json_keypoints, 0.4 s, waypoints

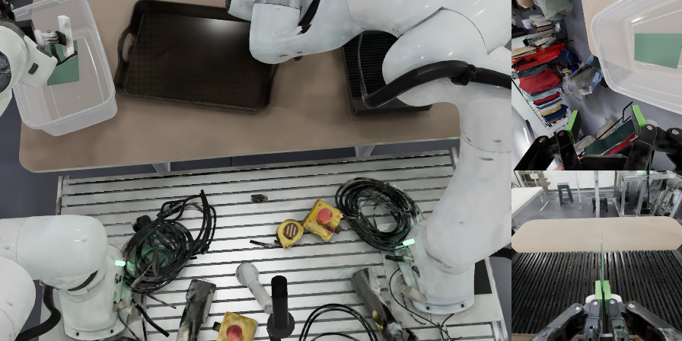R 523 -278 81, 3 -91 -41, -100 -4 1, 2. L 455 475 241, 72 27 -64, -65 -6 -75, 73. Camera -174 13 1043, 33 -1 -94, -7 -100 -2
{"right": {"points": [519.2, -168.4, 130.4, 534.2, -277.4, 81.2, 512.3, -278.2, 81.4]}, "left": {"points": [368.7, 443.0, 318.2, 424.5, 472.8, 206.1, 485.3, 477.9, 276.3]}}

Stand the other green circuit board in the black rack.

{"right": {"points": [519.3, -168.9, 129.8, 541.3, -277.6, 80.6, 505.5, -279.0, 80.9]}, "left": {"points": [368.6, 442.9, 318.4, 424.7, 472.7, 206.4, 485.6, 477.7, 277.2]}}
